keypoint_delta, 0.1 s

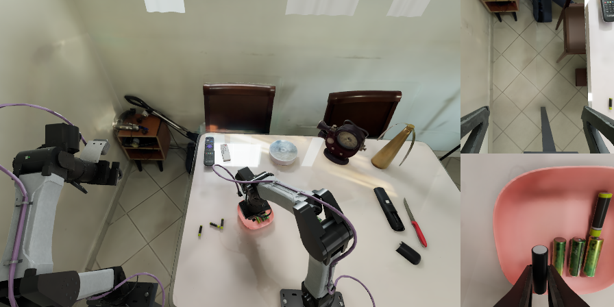R 90 837 388, -2 100 4, 92 0 39, 13. L -389 580 402, 1 88 48, 100 2 -5, 90. Camera 885, 0 76 64, 100 0 0

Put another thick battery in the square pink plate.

R500523498512500494502500490 L500500500
